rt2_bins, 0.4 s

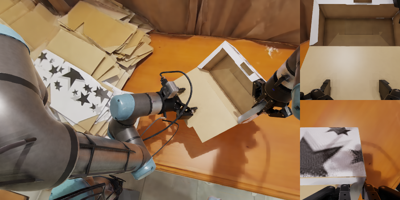R 386 -230 213, -1 2 -100, -81 -58 0, 21. L 419 -7 147, 50 -65 -56, -80 -60 -2, 88. Camera 75 13 772, 44 19 -88, 22 -97 -10

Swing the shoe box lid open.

0 128 128 128 128 128 128 254 133 122 111 128 128 128 0
